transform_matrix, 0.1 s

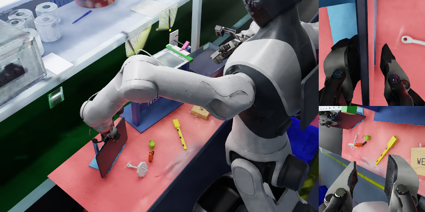R 322 -163 301, 47 74 -48, 15 -60 -78, 34. L 406 418 132, 11 -29 -95, -93 -36 0, 21. Camera -311 890 1140, 49 -52 -69, -73 -69 0
right matrix: 0.870 0.153 0.468 0.322 -0.292 -0.605 0.741 -0.163 0.396 -0.782 -0.482 0.301; gripper: 0.034
left matrix: 0.343 -0.932 0.114 0.406 -0.885 -0.362 -0.292 0.418 0.313 -0.001 -0.950 0.132; gripper: 0.021

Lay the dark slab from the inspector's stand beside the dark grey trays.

right matrix: 0.873 0.133 0.468 0.311 -0.332 -0.541 0.773 -0.159 0.356 -0.830 -0.428 0.293
left matrix: 0.342 -0.933 0.114 0.404 -0.886 -0.361 -0.291 0.418 0.312 -0.001 -0.950 0.132; gripper: 0.000
